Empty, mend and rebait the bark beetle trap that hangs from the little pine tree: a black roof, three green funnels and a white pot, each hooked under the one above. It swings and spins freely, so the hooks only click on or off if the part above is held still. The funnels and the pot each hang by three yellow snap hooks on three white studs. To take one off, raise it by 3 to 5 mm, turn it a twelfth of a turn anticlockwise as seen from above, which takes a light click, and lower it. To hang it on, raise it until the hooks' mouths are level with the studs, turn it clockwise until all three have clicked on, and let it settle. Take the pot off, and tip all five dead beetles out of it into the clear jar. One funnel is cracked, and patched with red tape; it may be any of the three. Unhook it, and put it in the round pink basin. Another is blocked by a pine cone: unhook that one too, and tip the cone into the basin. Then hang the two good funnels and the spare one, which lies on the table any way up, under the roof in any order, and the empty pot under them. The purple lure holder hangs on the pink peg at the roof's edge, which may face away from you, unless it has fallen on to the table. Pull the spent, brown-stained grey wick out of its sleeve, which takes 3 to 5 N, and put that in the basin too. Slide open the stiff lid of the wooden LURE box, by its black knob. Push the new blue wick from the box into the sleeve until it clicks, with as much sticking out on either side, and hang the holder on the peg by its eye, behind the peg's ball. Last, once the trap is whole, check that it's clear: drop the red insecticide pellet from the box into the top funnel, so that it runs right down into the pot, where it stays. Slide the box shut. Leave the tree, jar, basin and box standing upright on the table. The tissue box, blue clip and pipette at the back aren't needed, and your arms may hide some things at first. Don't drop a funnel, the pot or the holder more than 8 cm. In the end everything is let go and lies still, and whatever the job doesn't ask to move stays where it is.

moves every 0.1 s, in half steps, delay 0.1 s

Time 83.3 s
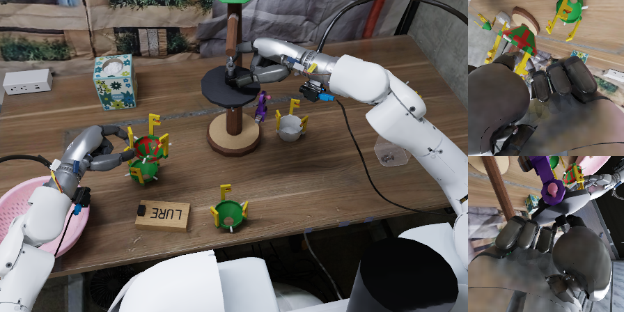C551 R497645421426566490513500401023e619668353 L441683405568564537451502587007e422656264

L442516475492484511495
L445516478494486509495
L445516478494486509495
L437516476492482509495
L443514479493484507495
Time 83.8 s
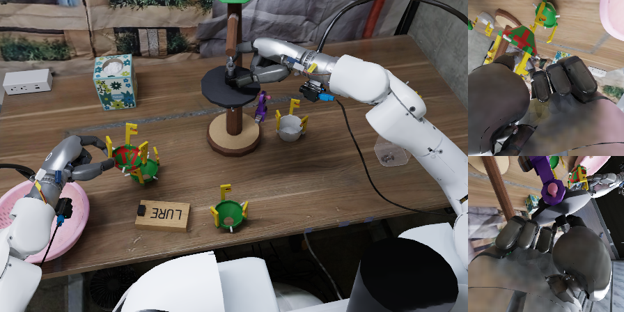C551 R497645421426566490513500401023e619668353 L428685400558570541441502581007e423652258

L445514478494486509495
L437516476492484511495
L443514477492484509495
L443514477494484509495
L438518474494482509495
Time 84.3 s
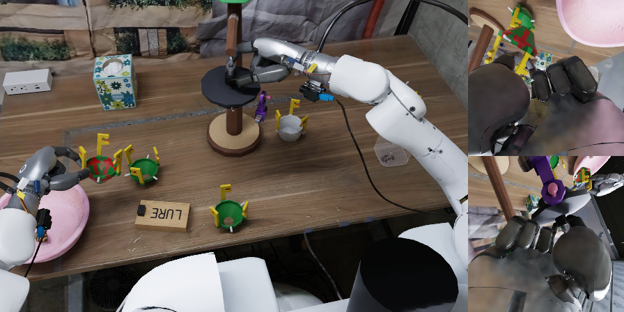C551 R497645421426566490513500401023e619668353 L414688395547576544431501572007e424650252

L434520473492482509495
L436522474492482511495
L433524475492480511495
L447522480494484509495
L449526480494484509495
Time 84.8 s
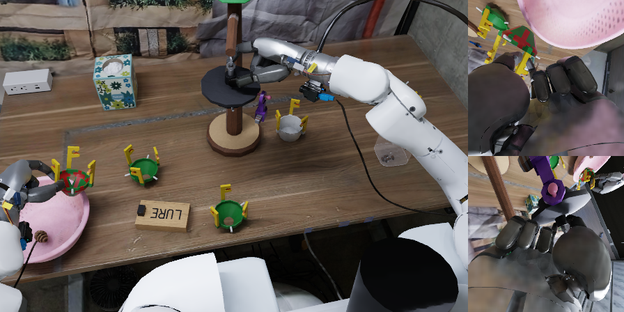C551 R497645421426566490513500401023e619668353 L399693389534582546421499561007e426648249

L441534477492482509495
L457528482493486505495
L463534483495488507495
L457542482494484509495
L448556476490480508495
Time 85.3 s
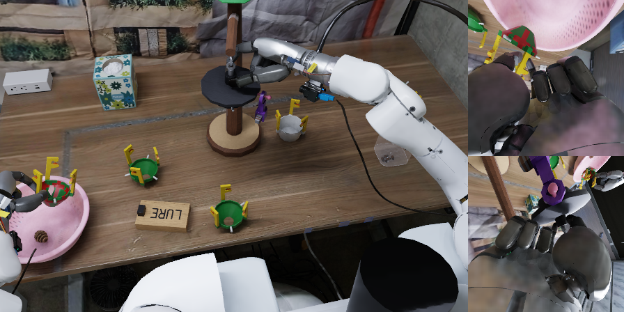C551 R497645421426566490513500401023e619668353 L388698386522586546414495551007e427649248

L451556479490482508495
L462544485495486507495
L473542491495490505495
L481540492497494504495
L485536493497494504495
